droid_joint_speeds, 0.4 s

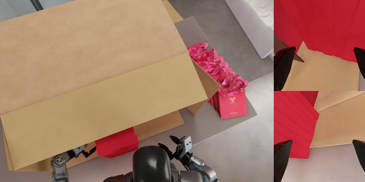R joints 31 -38 -13 -58 72 33 11, 169 -86 110, 69 65 -32, 40 -71 -58, 82. L joints 42 70 45 -12 -52 -6 -63, 202 250 133, 56 -68 -46, -81 -55 -17, 82. Camera 47 50 1117, 35 -2 -94, -6 -100 -1

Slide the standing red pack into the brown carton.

[0.00, 0.40, 0.60, 0.17, -0.23, 0.01, -0.02, 0.00, -0.45, 0.00, -0.58, 0.38, 0.21, -0.53, -0.26, 0.00]
